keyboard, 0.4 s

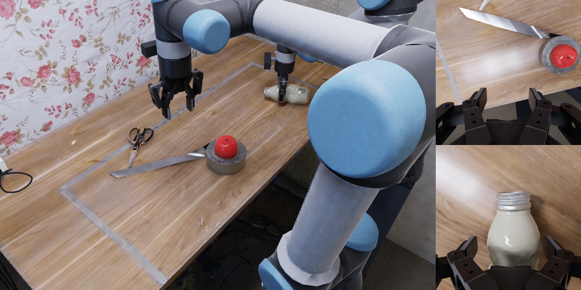R 260 789 1223, 1 100 0, 10 0 99, 85. L -93 522 735, 0 100 0, 82 0 57, 56. Camera 824, 1 66 75, 100 -1 0

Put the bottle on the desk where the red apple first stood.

R> w1 x42
